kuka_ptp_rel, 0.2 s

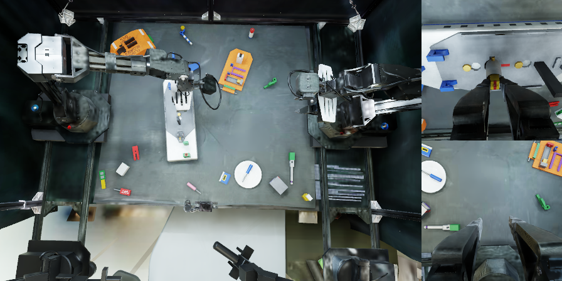R joints 1 -51 43 0 69 2, -5 -265 247, -1 47 -88, 100 0 -1, 33. L joints 9 16 11 -1 71 2, 58 111 83, -5 15 -99, -99 -12 4, 11. Camera -248 -16 963, 18 0 -98, 3 -100 0

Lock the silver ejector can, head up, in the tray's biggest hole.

R: GRIP(33.6)
L: PTP_REL {A1 -0.94, A2 0.11, A3 -0.34, A4 1.42, A5 0.75, A6 -1.41}
L: GRIP(0.0)
